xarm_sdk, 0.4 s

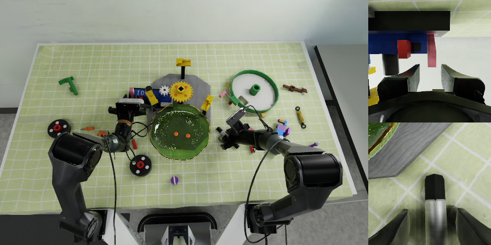R 314 -210 13, 38 35 -85, 64 -77 -3, 45. L 462 177 85, 97 -7 -24, 8 100 0, 30. Camera -3 1 868, 41 -4 -91, -4 -100 3
right.set_servo_cartesian([313.8, -210.5, 13.4, -177.9, -31.2, 38.7])
right.set_gripper_position(375)
left.set_servo_cartesian([462.4, 177.1, 84.7, 178.8, 76.4, 174.5])
left.set_gripper_position(254)

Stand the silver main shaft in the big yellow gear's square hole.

right.set_servo_cartesian([317.8, -209.8, 16.0, -178.4, -32.1, 39.4])
right.set_gripper_position(388)
left.set_servo_cartesian([462.6, 177.0, 84.7, 178.7, 76.3, 174.4])
left.set_gripper_position(258)
